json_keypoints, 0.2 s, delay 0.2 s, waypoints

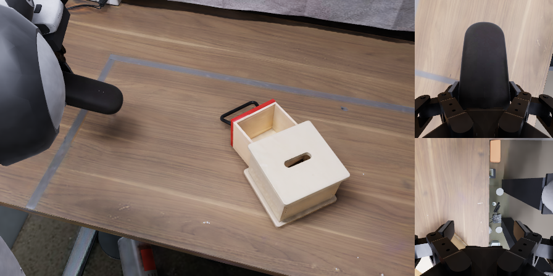R 321 -248 298, -3 1 -100, -100 2 3, 85. L 495 470 186, 6 -23 -97, -97 -23 0, 67. Camera 2 48 858, 55 14 -83, 24 -97 0
{"right": {"points": [324.6, -249.4, 417.5, 373.9, -249.4, 296.2, 269.0, -247.1, 298.9]}, "left": {"points": [488.5, 498.1, 302.3, 453.0, 459.9, 185.8, 537.7, 480.3, 185.9]}}

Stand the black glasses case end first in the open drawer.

{"left": {"points": [499.8, 410.1, 346.5, 476.3, 401.9, 226.8, 523.3, 404.3, 226.6]}}
